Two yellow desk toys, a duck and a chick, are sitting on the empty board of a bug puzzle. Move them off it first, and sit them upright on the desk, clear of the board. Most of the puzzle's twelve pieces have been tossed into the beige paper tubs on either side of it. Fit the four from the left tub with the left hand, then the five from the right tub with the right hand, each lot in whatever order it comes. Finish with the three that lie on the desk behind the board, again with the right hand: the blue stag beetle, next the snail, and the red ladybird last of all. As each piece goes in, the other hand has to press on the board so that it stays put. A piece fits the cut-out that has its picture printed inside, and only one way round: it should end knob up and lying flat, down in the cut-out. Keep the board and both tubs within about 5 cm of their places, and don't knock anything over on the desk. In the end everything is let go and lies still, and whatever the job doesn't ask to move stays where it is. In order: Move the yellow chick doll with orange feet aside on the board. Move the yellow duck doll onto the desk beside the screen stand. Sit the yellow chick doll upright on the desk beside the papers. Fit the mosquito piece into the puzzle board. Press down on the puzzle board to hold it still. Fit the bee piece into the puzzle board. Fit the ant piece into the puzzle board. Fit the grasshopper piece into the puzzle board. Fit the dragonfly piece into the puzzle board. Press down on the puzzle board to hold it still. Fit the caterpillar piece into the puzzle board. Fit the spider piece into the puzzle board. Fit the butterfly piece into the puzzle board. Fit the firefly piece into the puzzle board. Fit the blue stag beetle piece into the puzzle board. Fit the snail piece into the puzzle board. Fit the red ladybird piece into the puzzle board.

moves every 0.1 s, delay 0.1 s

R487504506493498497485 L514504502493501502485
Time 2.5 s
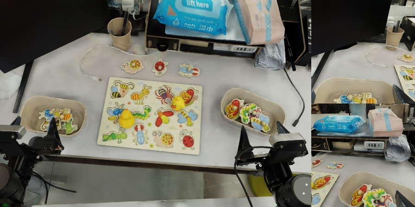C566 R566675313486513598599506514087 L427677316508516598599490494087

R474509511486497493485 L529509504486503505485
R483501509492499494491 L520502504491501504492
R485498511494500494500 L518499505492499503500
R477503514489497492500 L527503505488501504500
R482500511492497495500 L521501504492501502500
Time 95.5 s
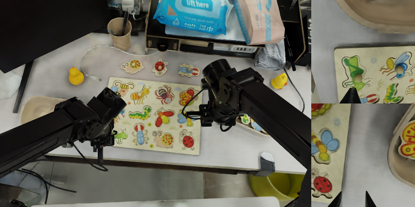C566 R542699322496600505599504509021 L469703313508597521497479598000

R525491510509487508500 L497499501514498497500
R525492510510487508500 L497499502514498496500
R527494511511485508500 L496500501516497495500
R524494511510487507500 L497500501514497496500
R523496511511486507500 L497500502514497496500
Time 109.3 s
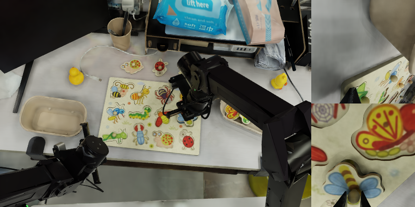C566 R527711329492599493590510542011 L463712311517577562486440579000

R505502499 L496506494497500502500
R504500499 L496506494497500502500
R503499500 L496506494497501502500
R502501500500500500509 L496506494497501502500
R502503499 L496506494496500502500
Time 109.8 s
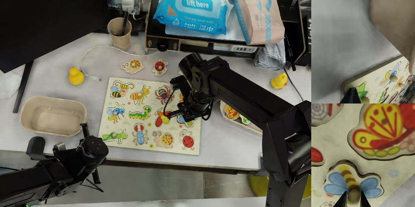C566 R527712329491599493591511541011 L463712311517577562486440579000

R502505499 L496507494496501502500
R501505499500500498500 L496507494497501502500
R501504499 L496506494497501502500
R502504499 L496506494497501502500
R501502499499500499514 L496506494497501502500
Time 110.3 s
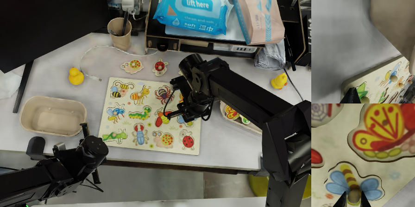C566 R527712329490599493591511541012 L463712311517577562486440579000

R499500500 L496506494497501502500
R500500501500500499496 L496507493497501502500
R503501501501500498491 L496507493497501502500
R502501500501500499495 L496506494497501502500
L496506494496500503500
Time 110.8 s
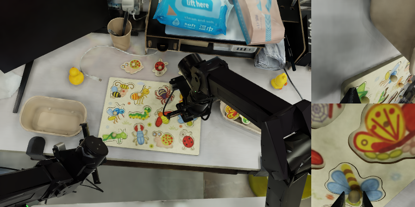C566 R527712329491599493591511541015 L463712311517577562486440579000

L496507494496501503500
L496506494497501502500
L496506494497500502500
L496506494497501502500
L496506494497500502500
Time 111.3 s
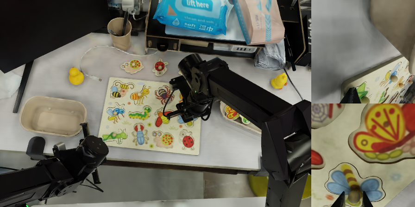C566 R527712329490599494590511541015 L463712311516577562486440579000

L496506494497501502500
L496506494497500502500
L496506494497500502500
L496506494497501502500
R500497500500500500510 L496506494497501502500
R500495500500500500510 L496506494497501502500
R500481500500500500506 L496507494497501502500
R501466501 L496507494497501502500
R500461502 L496506494497501502500
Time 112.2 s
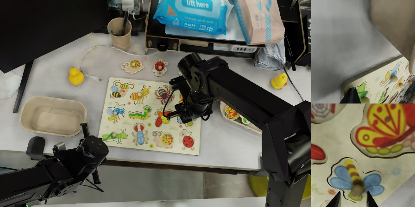C566 R527709329492599493590511541024 L463712311517577562486440579000

R500476501503477502500 L496506494497501502500
R500491499505454503500 L496506494497501502500
R514494502507456505500 L497505495498501501500
R528492504508469506500 L498504497499500501500
R525492507507484506500 L499504497
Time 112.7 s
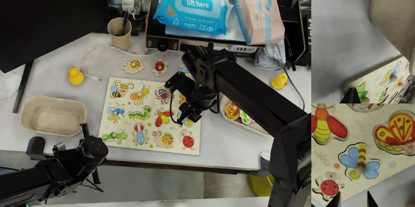C566 R530702328491599494566510575024 L463712311517577562486440578000

R523492507508485506500 L500501500500500500500
R526492505508483507500 L501499502501500499500
R523492506507486506500 L501498502
R523492507508486506500 L501498502
R526493505509483507500
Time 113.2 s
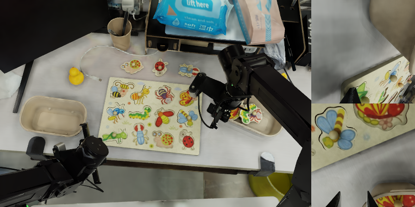C566 R545700329485599501548506588024 L463712311517576562486439578000

R522493505508487506500
R522494506509485505500
R526494506510483506500
R523494506508487505500
R521495506509486505500
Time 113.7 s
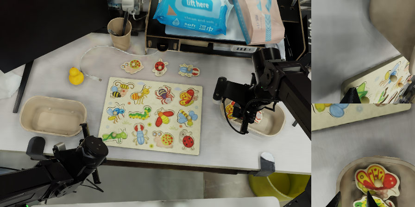C566 R559699330478597508529499596024 L463712311517576562486439578000

R521495506509485505500
R523495506509487504500
R511495505507491503500
R508496504506492503500
R509496504506492503500
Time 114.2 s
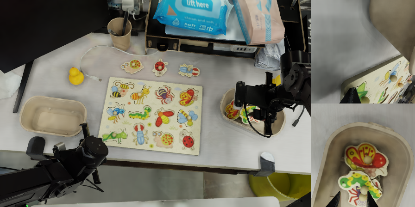C566 R569698331473595513514490599024 L463712311517576562486439578000

R511496504506493503500
R507496504505494503500
R505496504504495503500
R505496504504495503500
R505496504504495503500
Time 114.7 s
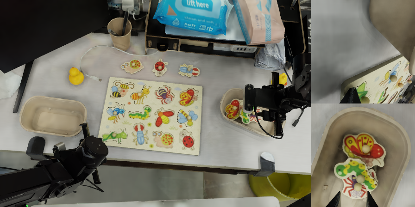C566 R574698331470594516506485599024 L463712311517576562486439578000

R505496504504495503500
R504496504503496502500
R501496503502497502500
R498497503502498502500
R498497503
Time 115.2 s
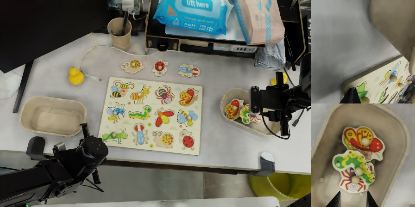C566 R576698331469593517501483598024 L463712311517576562486439578000

R498497503
R498497503
R498497502
R499498502
hold
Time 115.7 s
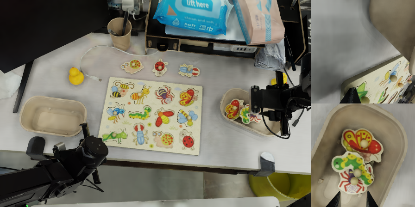C566 R576698332467593518501482598024 L463712311517576562486439578000

hold
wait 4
R496513503
R491526506
R491530506
R493524506
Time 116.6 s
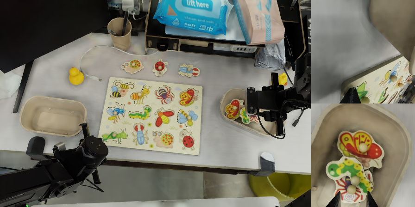C566 R574703333466593518500481598024 L463712311517576562486439578000

R497514504
R499507501
R500503499
R500503498
R500502498499501500493
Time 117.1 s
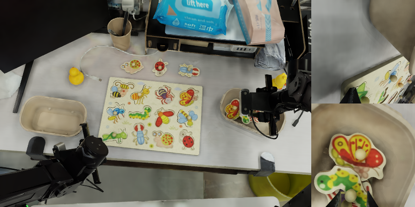C566 R573708335466592519500480598024 L463712311517576562486439578000

R501502498499501500493
R501501498499501500478
R501500499499501499482
R501500499499501499489
R501500499499501499489
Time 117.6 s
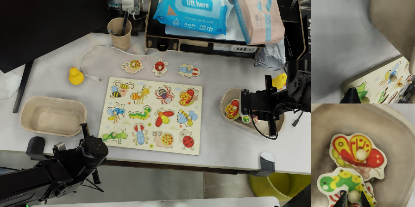C566 R573708335466592519501480598011 L463712311517576562486439578000

R497491499500500499489
R492483498
R492467499
R496457499
R500470498
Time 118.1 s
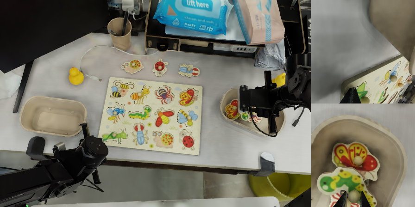C566 R570700335467592519501480598011 L463712311517576562486439578000

R500489496
R500500496
R501500498
hold
hold
hold
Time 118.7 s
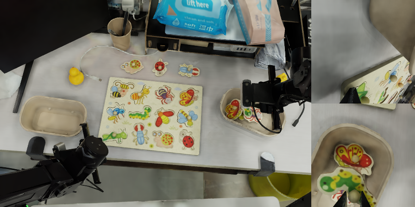C566 R570695335467592519501480598011 L463712311517576562486439578000

hold
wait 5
R500500500492522505490
R500500500484544509490
R499500500479556512490
R499500500478559512490
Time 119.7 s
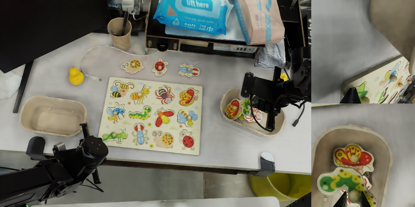C566 R570695335467593518534493594011 L463712311517576562486439578000

R499500501478560513490
R500500502478561513490
R500500502478561513490
R500500502478561513490
R499500502478561513490
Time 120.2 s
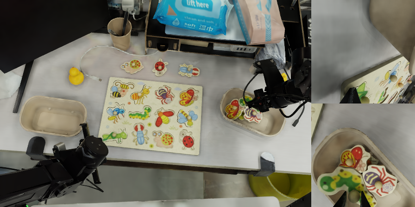C566 R570695335468593518593528524011 L463712311517576562486439578000

R499500502478560513490
R499500502478560513490
R499500502478560513490
R499500502478561513490
R499501502478561513490
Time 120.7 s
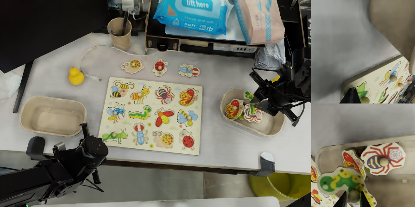C566 R571694335467593518564535431011 L463712311517576562486439578000

R485500501484544508490
R470498501490526503490
R462496501494516499490
R477498502496511498490
R478498503497510498490
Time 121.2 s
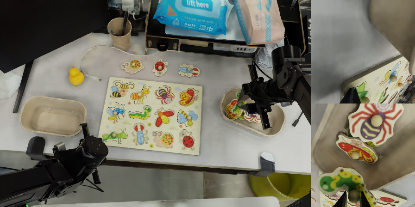C566 R560694334469594515517521404011 L463712311517576562486439578000

R471497503496512498490
R462496502496512498490
R476498503497510498490
R478500502496511498490
R472500501495512497490
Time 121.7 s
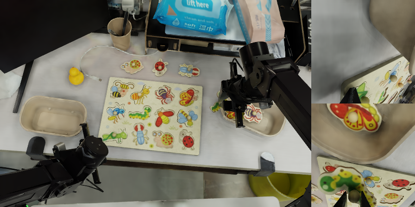C566 R547693334473595513502515401011 L463712311517576562486439578000

R463500500495512497490
R476500501497510498490
R478502501497511498490
R472504501496512497490
R463505500496512497490
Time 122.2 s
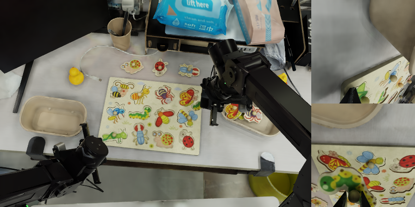C566 R533693334478597511487508401011 L463712311517576562486439578000

R476504501497510497490
R478505501498510497490
R473508501497512497490
R464510500496513497490
R476507500497509498490
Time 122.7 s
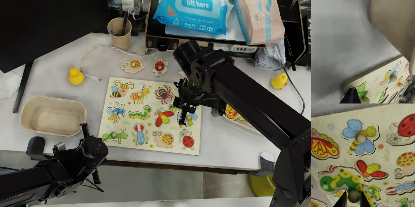C566 R518695334483598508472503404011 L463712311517576562486439578000

R478507501498510497490
R473509501498511496490
R464512499497512496490
R477508499498509497490
R480508500498509497490 L500501499
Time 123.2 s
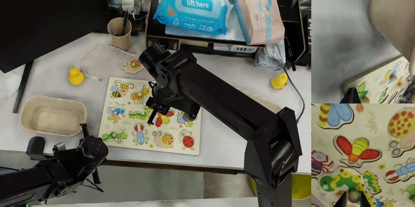C566 R503699333487599506458500409011 L463712311517576562486439578000

R478509502498510497490 L499502498499500500500
R476511499498509497490 L499503498
R480509498498508497490 L498504497498500501500
R487506500499506497490 L498504497
R494508500500504498490 L498505496498500502500
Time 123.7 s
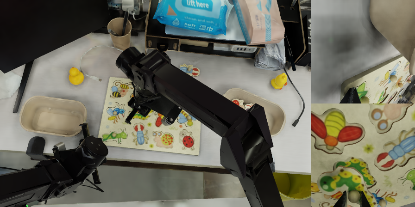C566 R493703334491600504446498416011 L463712311517576563486439578000

R497510500 L497505495497500502500
R497511502 L496506495497500502500
R497511502 L496507494496501501500
R497510501500501499490 L496507493496501502500
R497510501 L496507493496501502500
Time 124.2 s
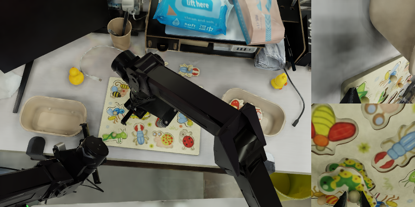C566 R491706334492600504444498417011 L463712311517576562486439578000

R497510501 L495508492496501502500
R497506501 L495508492496501502500
R498505501 L496508492496501503500
R499503501 L496508492496501503500
R500503501 L495508493496501503500
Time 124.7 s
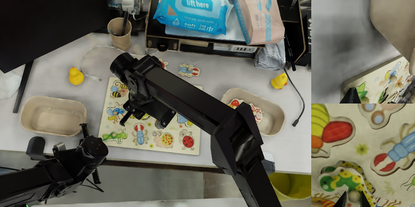C566 R490709334492600503443498418011 L463712311517576562486439578000

R500502501 L495508493496501502500
R500502501 L495508492496501502500
L496508492496501502500
L496508492496501502500
L496508493496501502500
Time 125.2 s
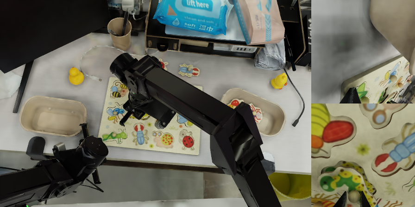C566 R490709334492600504443499418011 L463712311517576562486439578000

L495508493496501502500
L496508492496501502500
L496508492496501502500
L496508492496501503500
L495508493496501503500
R499503500 L495508493496501503500
R498506500 L496508493496501502500
R501505498 L496508492496501502500
R504502497 L496508492496501502500
R504499498 L496508492496501502500
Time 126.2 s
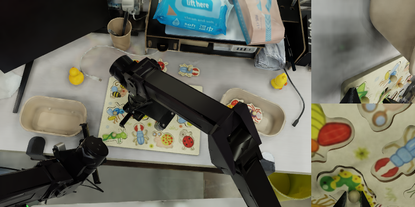C566 R490711334493600504443499418011 L463712311517576562486439578000

R503500498 L496508493496501502500
R502501499500500500509 L495508493496501502500
R502503499 L496508492496501502500
R502505499499500499500 L496508492496501502500
R501506499 L496508492496501502500
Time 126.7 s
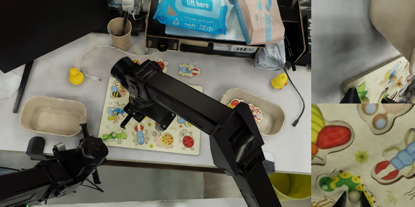C566 R490712333492600505443499418012 L463712311517576563486439578000

R501505499 L495508493496501502500
R501503499 L495508493496501503500
R500501500499500499514 L496508492496501503500
R499500501 L496508492496501503500
R500499501500500500496 L495508493496501502500
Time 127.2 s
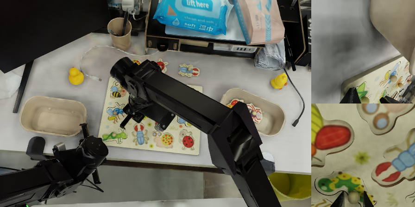C566 R490713334493600504443499418020 L463712311517576563486439578000

R501499500500500500491 L495508493496501502500
R501499500500500500495 L496508492496501502500
L496508492496501502500
L496508492496501502500
L495508493496501502500
L495508493496501502500
L496508492496501503500
L496508492496501503500
L495508493496501503500
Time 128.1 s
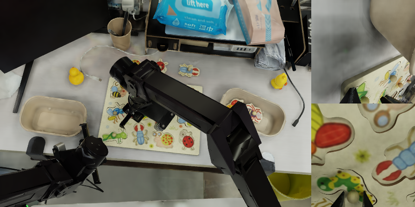C566 R490713334493600504443500418016 L463712311517576563486439578000

L495508493496501502500
L495508492496501502500
L496508492496501502500
L496508492495501502500
L496508493495501503500
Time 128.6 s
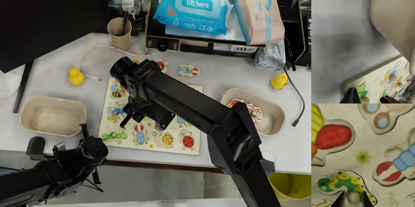C566 R490713334493600504443499418016 L463712311517576563486439578000

L496508492496501502500
L496508492496501502500
L496508493496501502500
L495508493496501502500
L496508492496501502500
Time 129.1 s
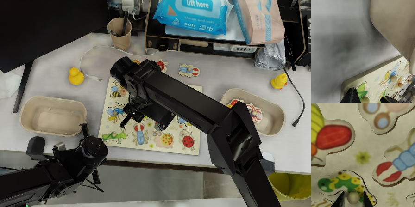C566 R490713334493600504443499418016 L463712311517576562486439578000

R499497500500500500509 L496508492496501502500
R500494501500500500509 L496508492496501503500
R499480501500500500506 L495508493496501503500
R499467501 L495508493496501502500
R499465500 L495508493496501502500
R515479499502494500500 L496508492496501502500
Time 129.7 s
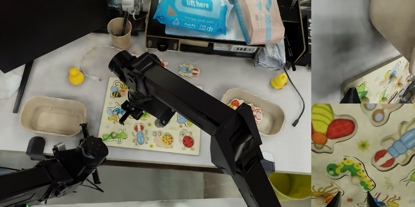C566 R490705334493600504443499418024 L463712311517576562486439578000

R530492498503488499500 L496508492496501502500
R527498502504488499500 L496508492496501502500
R526497506506487500500 L497506495497500502500
R529497503506484500500 L498505497498500501500
R525496503505486500500 L498504497
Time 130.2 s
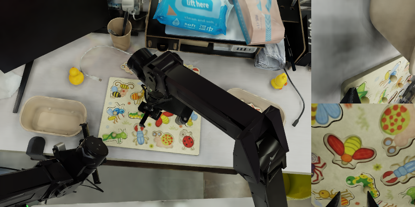C566 R503701332494600506457503410024 L463712311517576562486439578000

R526497505506486499500 L500502499499500500500
R530498503506484499500 L501500500500500499500
R526497504505487499500 L501499501
R526497506506486499500
R530498504506484498500
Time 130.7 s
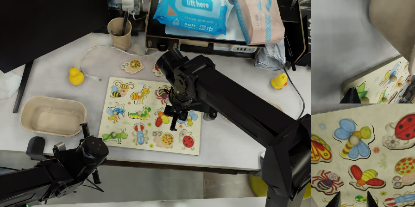C566 R518699332493599510477508403024 L463712311516576563486439578000

R526498504505486498500
R527498505506486498500
R530499503506484498500
R526498504505487498500
R526498505506486497500
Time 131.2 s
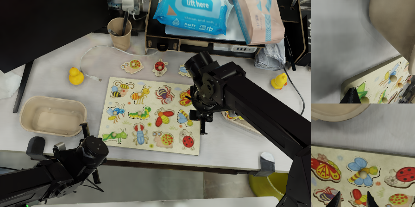C566 R533698331494599515498514401024 L463712311516576563486439578000

R530499503506484497500
R527499504505486497500
R526499505505486497500
R530500504506484497500
R526500504505486498500
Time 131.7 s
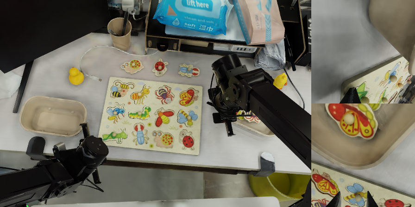C566 R547698331495598519519520404024 L463712311516576563486439578000

R526499505505485497500
R530499504506484497500
R527499504505486497500
R525499505505486497500
R525500505505485497500
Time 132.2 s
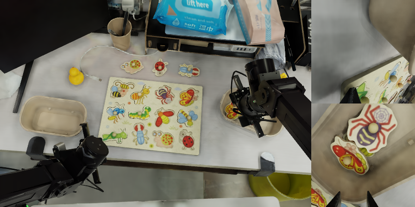C566 R561698331495597523539524411024 L463712311516576563486439578000

R527500504505487496500
R514500505504491498500
R511499505504492498500
R512499505504492498500
R513499504503493498500
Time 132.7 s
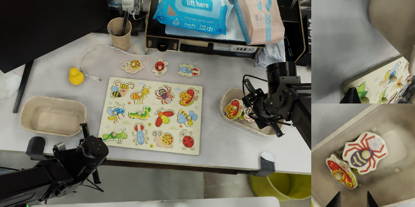C566 R570698330495596526553525419024 L463712311516576563486439578000

R510500505503494499500
R508500505503495499500
R507499505503495499500
R507499505503495499500
R507499505503496499500
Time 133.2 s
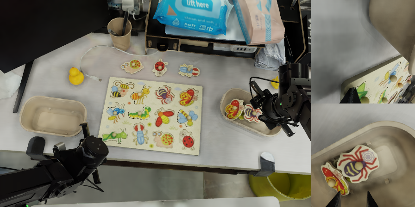C566 R575698330495596528559525424024 L463712311516576563486439578000

R506499504502496499500
R503499505502497499500
R501499505
R500499505
R500499505
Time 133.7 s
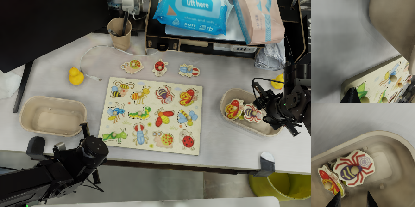C566 R578698330495596528562525426024 L463712311516576563486439578000

R500499505
R499499505
R500499504
R500500503
hold
hold
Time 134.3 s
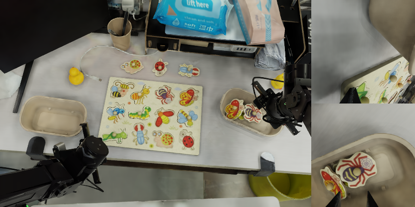C566 R578698331495595530563526426024 L463712311516576563486439578000

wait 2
R498515503500500501500
R497529506
R497527504
R497520505
R497518506
